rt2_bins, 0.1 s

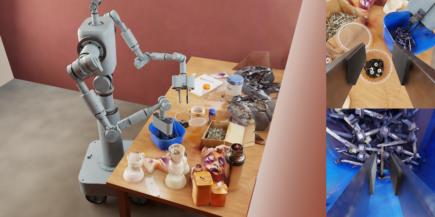R 369 -277 42, 0 0 -100, 69 -72 0, 20. L 511 -52 198, 3 -72 -70, -98 -16 13, 43. Base. Camera 406 -1745 1294, -2 83 -56, 100 2 0

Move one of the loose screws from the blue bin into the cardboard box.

0 128 128 127 128 128 128 197 128 128 128 128 128 128 133 128 128 128
